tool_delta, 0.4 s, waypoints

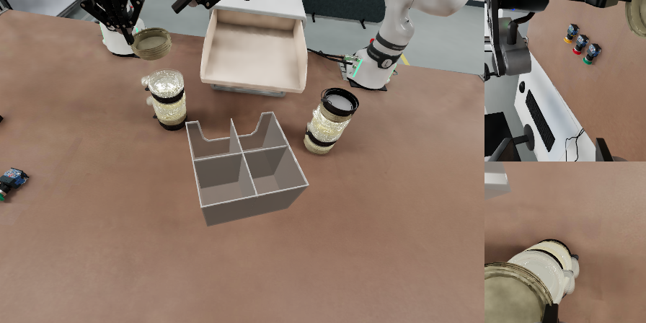R -232 286 537, 13 99 4, -99 13 -1, 1. L -112 142 421, -75 55 -37, 49 84 24, 70. Camera 567, 7 81 58, 100 -9 0

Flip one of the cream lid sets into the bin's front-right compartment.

R616487463568478469499 L500500500500500500499
